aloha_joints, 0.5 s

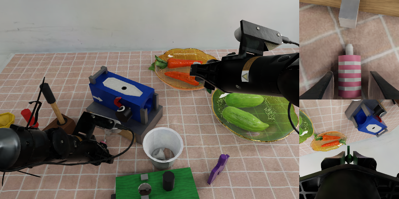R joints 31 80 -61 -13 22 42, 367 -92 237, 73 35 -59, -15 92 35, 17. L joints -20 97 -38 -33 4 33, 327 171 13, 47 -18 -86, -37 -93 0, 32. Camera 13 19 529, 70 1 -71, -1 -100 -3
[-0.346, 1.687, -0.656, -0.572, 0.064, 0.572, 0.32, 0.543, 1.397, -1.072, -0.228, 0.385, 0.731, 0.16]

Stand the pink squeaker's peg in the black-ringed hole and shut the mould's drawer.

[-0.341, 1.677, -0.649, -0.573, 0.068, 0.576, 0.00, 0.543, 1.397, -1.072, -0.228, 0.385, 0.731, 0.00]
